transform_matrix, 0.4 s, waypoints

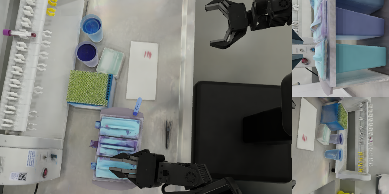R 255 -229 132, 96 13 -25, 13 -99 -1, 107. L 477 183 165, 90 -5 -44, 6 100 0, 18. Camera 405 140 879, 1 -19 -98, -100 -6 0
right matrix: 0.254 0.131 0.958 0.255 0.024 -0.991 0.129 -0.229 0.967 -0.010 -0.255 0.132; gripper: 0.107
left matrix: -0.440 0.061 0.896 0.477 0.028 0.998 -0.054 0.183 -0.897 0.001 -0.441 0.165; gripper: 0.018

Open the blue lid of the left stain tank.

left matrix: -0.455 0.050 0.889 0.477 0.022 0.999 -0.044 0.197 -0.890 0.000 -0.456 0.164
